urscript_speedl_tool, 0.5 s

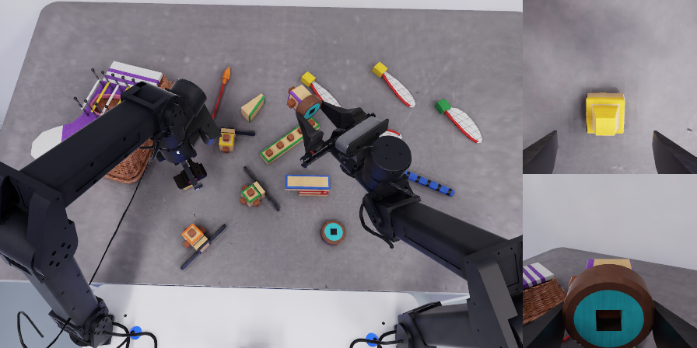R 94 624 396, -61 2 79, 79 12 60, 51. L -160 752 337, 2 100 2, 48 1 -88, 57. Camera 824, 0 92 39, 100 0 0

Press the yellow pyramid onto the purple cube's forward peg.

speedl(in_tool([0.005, 0.007, -0.002, -0.02, 0.01, 0.07]), a=5) # right
rq_move(149) # right
speedl(in_tool([0.000, 0.000, 0.000, 0.00, -0.01, 0.00]), a=5) # left
rq_move(89) # left
